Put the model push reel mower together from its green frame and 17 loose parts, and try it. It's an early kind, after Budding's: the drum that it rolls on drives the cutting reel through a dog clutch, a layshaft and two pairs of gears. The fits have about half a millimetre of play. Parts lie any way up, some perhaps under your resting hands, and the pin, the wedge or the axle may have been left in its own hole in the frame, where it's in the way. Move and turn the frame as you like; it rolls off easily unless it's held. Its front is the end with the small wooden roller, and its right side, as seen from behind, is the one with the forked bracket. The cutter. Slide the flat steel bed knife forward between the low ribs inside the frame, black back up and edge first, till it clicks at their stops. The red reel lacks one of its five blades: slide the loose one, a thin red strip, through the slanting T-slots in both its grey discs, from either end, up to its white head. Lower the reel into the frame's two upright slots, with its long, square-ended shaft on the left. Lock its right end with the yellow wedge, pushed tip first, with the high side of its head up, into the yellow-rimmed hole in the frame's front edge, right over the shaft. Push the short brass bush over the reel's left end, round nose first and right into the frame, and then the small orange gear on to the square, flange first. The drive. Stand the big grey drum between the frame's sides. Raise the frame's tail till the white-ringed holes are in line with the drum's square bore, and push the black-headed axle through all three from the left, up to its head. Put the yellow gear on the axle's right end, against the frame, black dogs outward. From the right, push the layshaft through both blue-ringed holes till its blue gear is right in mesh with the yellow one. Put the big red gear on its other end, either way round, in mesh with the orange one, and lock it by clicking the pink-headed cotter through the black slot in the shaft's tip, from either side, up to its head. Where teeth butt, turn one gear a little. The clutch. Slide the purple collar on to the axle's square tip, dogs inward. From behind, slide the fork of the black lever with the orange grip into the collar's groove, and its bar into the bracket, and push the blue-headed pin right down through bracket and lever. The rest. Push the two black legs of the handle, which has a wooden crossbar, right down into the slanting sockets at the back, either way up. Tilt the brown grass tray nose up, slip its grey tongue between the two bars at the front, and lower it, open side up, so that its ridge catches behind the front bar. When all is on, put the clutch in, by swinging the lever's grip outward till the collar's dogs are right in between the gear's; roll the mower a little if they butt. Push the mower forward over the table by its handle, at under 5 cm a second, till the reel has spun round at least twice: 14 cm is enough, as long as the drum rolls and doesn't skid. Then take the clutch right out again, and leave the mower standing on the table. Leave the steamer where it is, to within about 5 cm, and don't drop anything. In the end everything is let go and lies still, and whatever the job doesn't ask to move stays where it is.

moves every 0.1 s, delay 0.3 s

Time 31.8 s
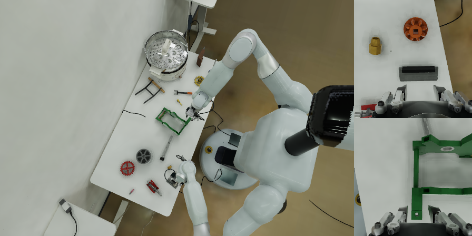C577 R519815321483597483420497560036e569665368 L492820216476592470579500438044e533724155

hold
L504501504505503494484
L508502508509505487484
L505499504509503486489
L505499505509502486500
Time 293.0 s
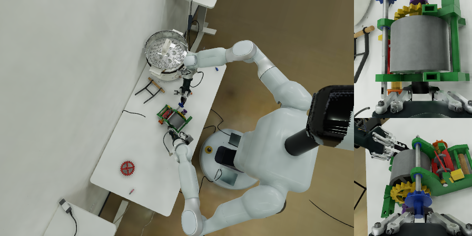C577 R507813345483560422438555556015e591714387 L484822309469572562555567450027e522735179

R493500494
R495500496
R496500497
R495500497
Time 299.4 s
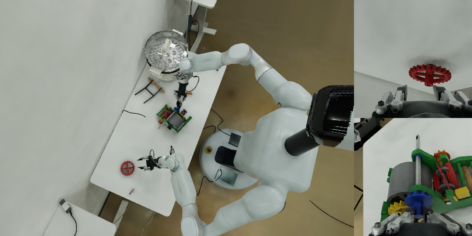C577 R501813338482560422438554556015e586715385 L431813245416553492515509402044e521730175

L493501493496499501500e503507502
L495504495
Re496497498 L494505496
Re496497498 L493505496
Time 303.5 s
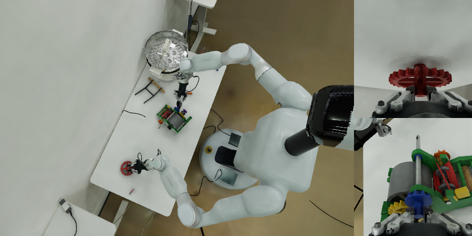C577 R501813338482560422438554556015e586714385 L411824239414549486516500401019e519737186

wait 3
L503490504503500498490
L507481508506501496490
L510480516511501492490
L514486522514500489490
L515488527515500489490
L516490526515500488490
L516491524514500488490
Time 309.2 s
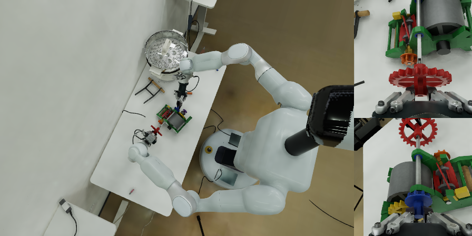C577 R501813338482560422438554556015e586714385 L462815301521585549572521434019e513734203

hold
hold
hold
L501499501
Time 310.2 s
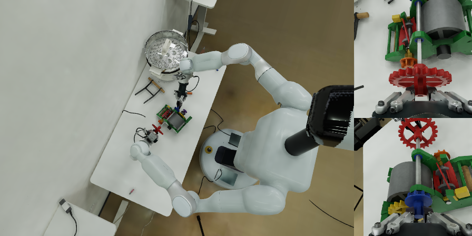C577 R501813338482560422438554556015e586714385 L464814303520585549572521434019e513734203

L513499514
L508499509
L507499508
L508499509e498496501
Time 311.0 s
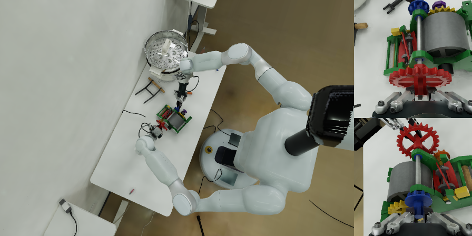C577 R501813338482560422438554556015e586714385 L471814310520585549572521434019e513734204

L506499507
L506499507
L506499507
L505499506
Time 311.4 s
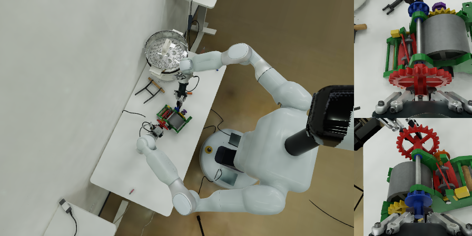C577 R501813338482560422438554556015e586714385 L472814311520585549572521434019e513734204

L504499505
L504499505
L504499505
L504499505
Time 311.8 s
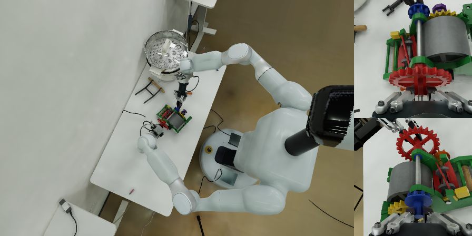C577 R501813338482560422438554556015e586714385 L472814311520585549573521434019e513734204

L504499505
L504499504
L503499503
L503499503
L503499503
L503499503
L503499503
L503499503
L503499503
L503499503
L503499503
L503499503
L503499503501500499518
L503499503501500499518
L502500502501501500514
hold
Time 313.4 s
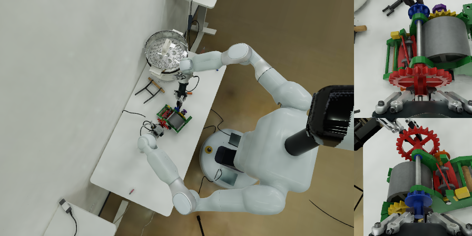C577 R501813339482560422438554556015e586714385 L473814312520585549573521434021e513734204

hold
hold
hold
L497494495499499500500
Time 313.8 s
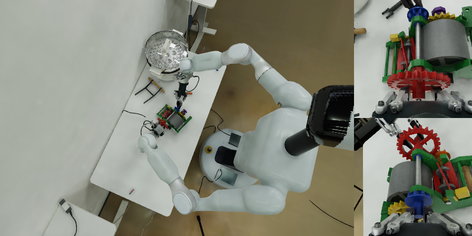C577 R501813339482560422438554556015e586714385 L473814313521585549572521434035e513734204

L494489491
L491481486501499501500
L488477483503498502500
L486487482508494502500
L485497486514491502500
L489506483515490501500
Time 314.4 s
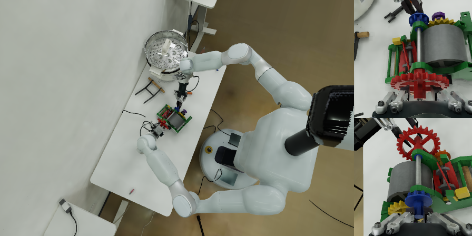C577 R501813339482560422438555556015e586714385 L471806310519582554573525437035e515734197

L489505483514489501500
L488503484514489501500
L489503484514489501500
L488505481513488500500
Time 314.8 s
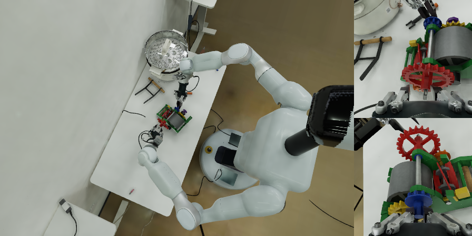C577 R501813339482560422438555556015e586714385 L467804307508567574580540455035e521738185

L487504481512487500500
L487504480512487500500
L488504480512487500500
L487506478512487499500
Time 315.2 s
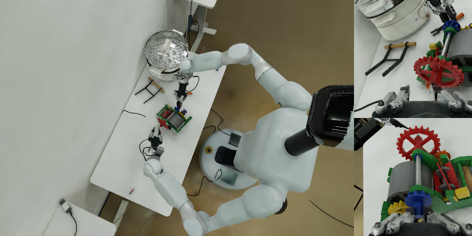C577 R501813339482560422438555556015e586714385 L463803304495551586585547477035e528743176

L487505479512487499500
L486506477510485499500
L486507475510485499500
L488505477510486499500
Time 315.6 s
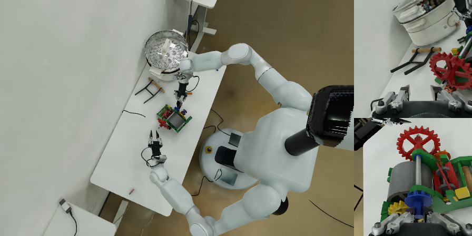C577 R501813339482560422438555556015e586714385 L458802300479531593587549503035e537748170

L487507477510486498500
L487506477510485497500e522516498
L487508476509485497500e523516499
L487507475509484497500
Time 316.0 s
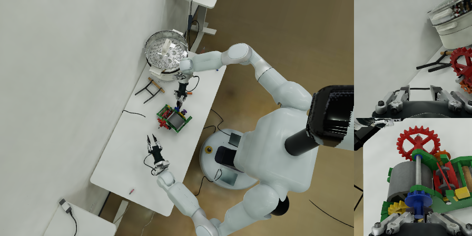C577 R501813339482560422438555556015e586714385 L453801292460515590584544530035e545753168

L488507475509484497500
L489507475508485497500
L489507476508485497500
L489507475508484497500
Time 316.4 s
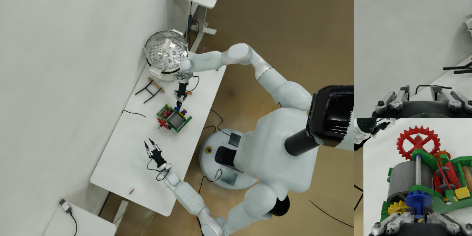C577 R501813339482560422438555556015e586714385 L447802282438503578575532558035e554759169

L490508475507484496500
L490508474506484495500
L490508474506484495500e519514510
L491509475506484495500e519514513
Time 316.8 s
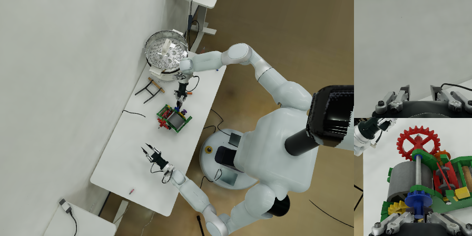C577 R501813339482560422438555556015e586714385 L442803273421497561560519578035e561765171

L491510474506483495500
L491509473505483495500
L492509474505484494500
L493509473505484494500
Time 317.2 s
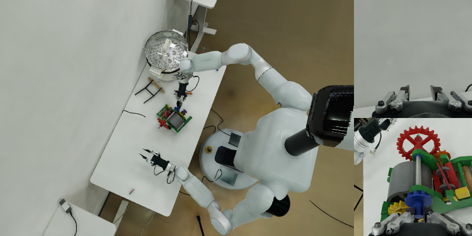C577 R501813339482560422438555556015e586714385 L438806263408498539539506592035e567770176

L493509473504484494500
L494511474504484494500
L494510474503483494500
L495511474503483493500
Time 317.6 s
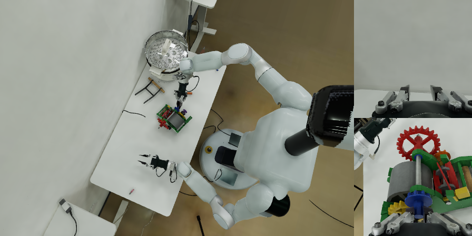C577 R501813339482560422438554556015e586714385 L436809254402504519519496598035e571773182

L494509474503484493500
L494508473502484493500
L495508473502483492500
L496509474502483492500
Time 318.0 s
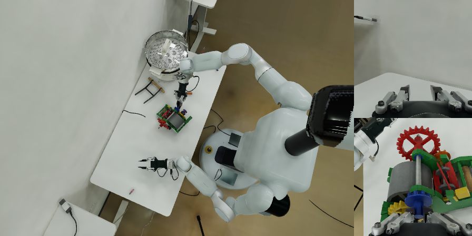C577 R501813339482560422438554556015e586714385 L434813243401514494493489599035e572776190

L496509474502484492500
L497510474501484492500
L497509473501484492500
L499510475501484491500e478496514
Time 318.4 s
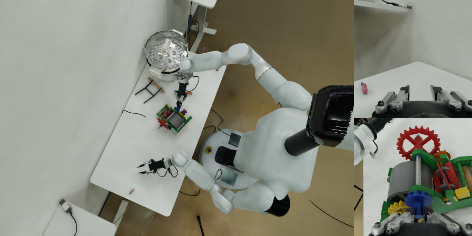C577 R501813339482560422438554556015e586714385 L434818232409528469464486592035e570778200

L499509473500484490500e475494512
L497506475499485491500
L500508475500484491500
L499505484499491494500
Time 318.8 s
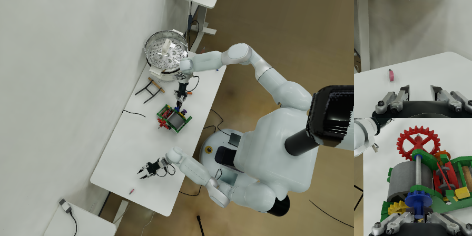C577 R501813339482560422438554556015e586714385 L435822223424541450441490580035e564777208

L497504485499493495500
L499507481499492494500
L497505483499493495500e482492503
L496504486498496497500e486494497
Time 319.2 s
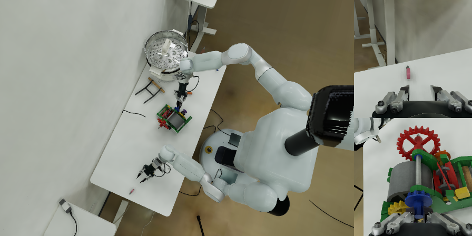C577 R501813339482560422438554556015e586714385 L436825217437549440429495570035e557775214

L493502487
L493503488
L493503488
L493502488
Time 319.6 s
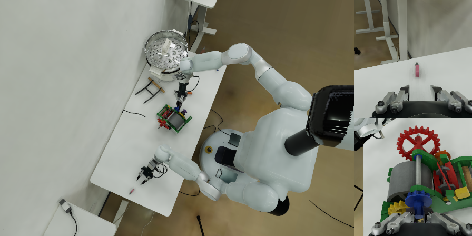C577 R501813339482560422438554556015e586714385 L435827215442551437426498567035e553774215

L494502488
L495501489
L496499491
L497499492
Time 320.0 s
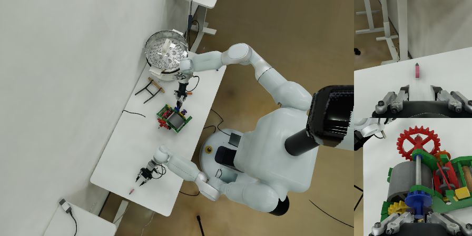C577 R501813339482560422438554556015e586714385 L433828213442551437426498567035e552773215

L497499493
L498499493
L498498493
L498498493
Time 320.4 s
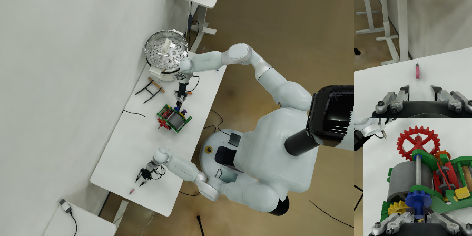C577 R501813339482560422438554556015e586714385 L433829212442551437426498567035e551773215

L498499495
L499499498
hold
hold
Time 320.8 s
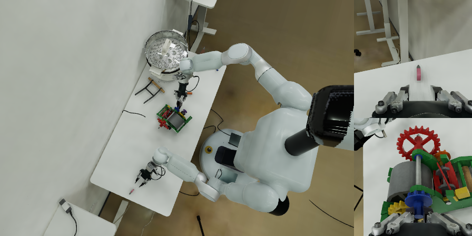C577 R501813339482560422438554556015e586714385 L432829211442551436426499567035e551773214

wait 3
L493502492500500500495
L488504486500500500495
L489504485
L492506489
L493507492
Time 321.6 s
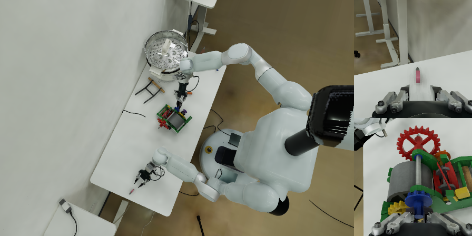C577 R501813339482560422438554556015e586714385 L429829207442550436426499567031e550772214

L495507492
L496506494
L497504496e493496496
L497503496e493496495
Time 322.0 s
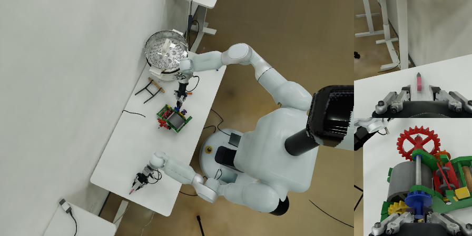C577 R501813339482560422438554556015e586714385 L426831204442550436426499567031e547770213

L496502495
L496505496
L497504497
L499502498
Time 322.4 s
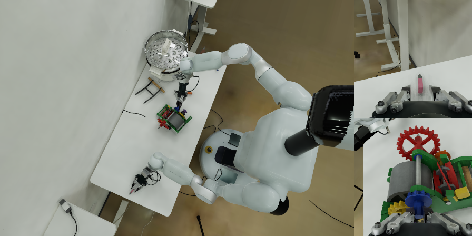C577 R501813339482560422438554556015e586714385 L425832202442550436426499567031e545769212

hold
hold
hold
hold
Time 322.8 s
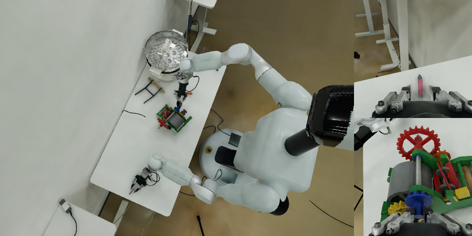C577 R501813339482560422438554556015e586714385 L424833202442550436426499567031e545769212

L500501500500499500470
L500501500500499500470
L500500501500500500482
L501500502500500500495
L501501501500500500495
L501501501500500500495
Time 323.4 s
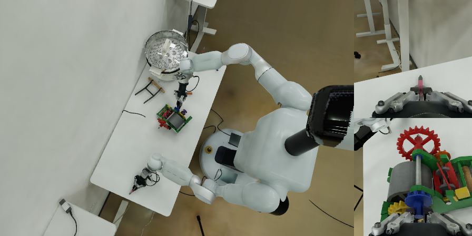C577 R501813339482560422438554556015e586714385 L424833201442550435425499566007e544769212

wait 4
L500484501500501501495
L499467503499502502495
L495454508497507508495
L494450515495512513495
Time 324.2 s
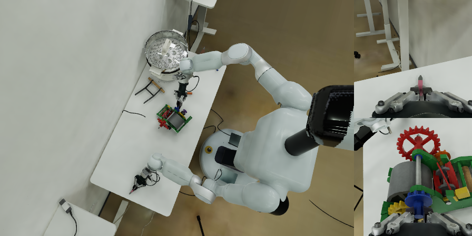C577 R501813339482560422438554556015e586714385 L425832202442550436425499567007e546769211

L498455518494514513495
L498456518494514513495
L498457518494514513495
L499459519494514513495e517503479
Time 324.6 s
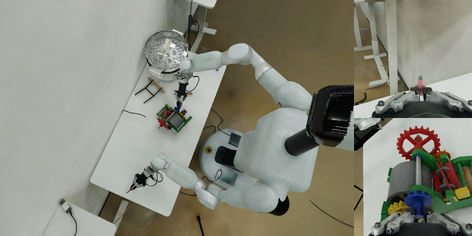C577 R501813339482560422438554556015e586714385 L423813207427537442436494576007e551772202

L501461520494513513495e516502480
L502464518494513512495
L502466518493514511495
L503468519492513511495
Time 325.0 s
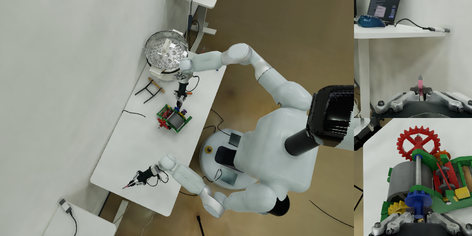C577 R501813339482560422438554556015e586714385 L422796215412516455454491588007e557772192

L504471521492513512495
L504474521492514511495
L505478520491514510495
L505478520491513511495e504494484
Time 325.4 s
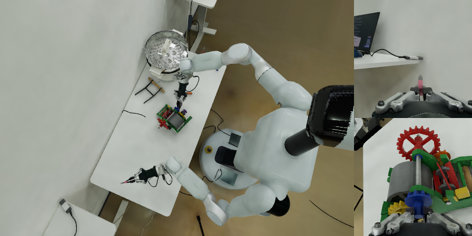C577 R501813339482560422438554556015e586714385 L423782223404496473473494596007e560770183

L506482521491513511495e503495487
L507485519491513510495
L507488518490512510495
L508490519490512510495
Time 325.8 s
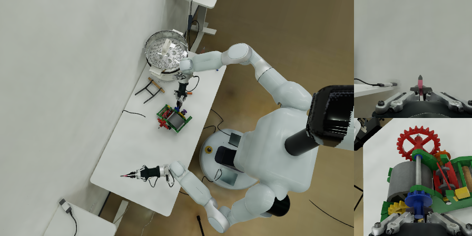C577 R501813339482560422438554556015e586714385 L426771233403476497496506600007e561767175

L508492520489513509495
L507491519489512510495
L508490519489512510495
L508492520489512509495
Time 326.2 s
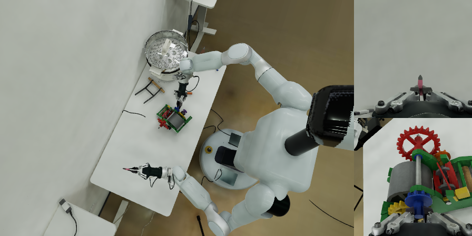C577 R501813339482560422438554556015e586714385 L429766242409463520513521597007e560764170

L508492518488511510495e496494494
L509492519488511510495e495495496
L509494516488511509495
L509493517488511510495
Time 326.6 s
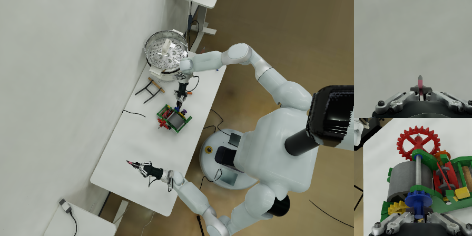C577 R501813339482560422438554556015e586714385 L434763252421455542525539588007e557760167

L510494517488510510495
L510495518487510509495
L510495517487510509495
L510495517487510510495
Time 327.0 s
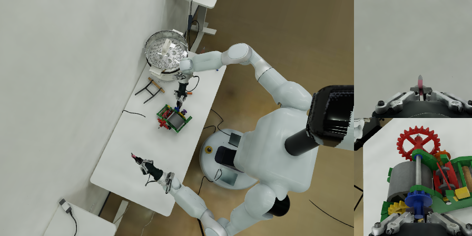C577 R501813339482560422438554556015e586714385 L439761259434454560531555577007e554757165

L511497517486510510495
L510497516486510510495
L510496515487509510495
L511497516486509510495
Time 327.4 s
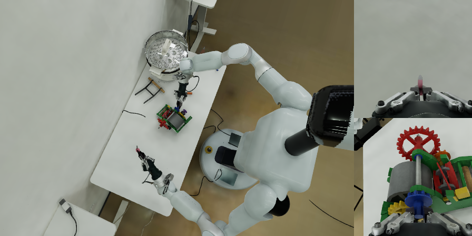C577 R501813339482560422438554556015e586714385 L444760268451460578533573559007e549752163

L512499516486509510495
L512498516486509510495
L512498516486508510495
L511498515486508510495
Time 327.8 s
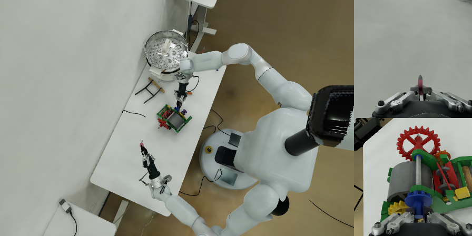C577 R501813339482560422438554556015e586714385 L450760275468471590528588538007e543744160

L510498514486507511495
L510497513486507511495
L510498513486507511495
L510498513486506511495e488477496
